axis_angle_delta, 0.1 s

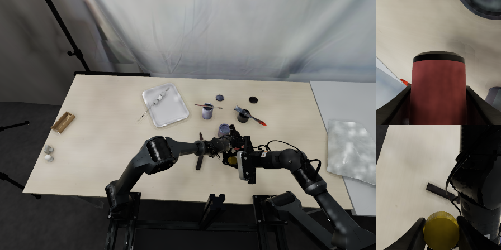R 135 -126 214, 23 62 -75, 92 11 37, 30. L 297 -186 60, 45 -62 -64, 29 78 -55, 49. Camera -148 30 931, 52 2 -86, 4 -100 0

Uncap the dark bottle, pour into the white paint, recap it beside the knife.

right position: 0.0 0.0 0.0; rotation: -0.22 0.86 0.45 0.1; gripper: 0.0
left position: -2.0 1.5 2.6; rotation: 0.41 -0.91 -0.04 6.5; gripper: 0.5
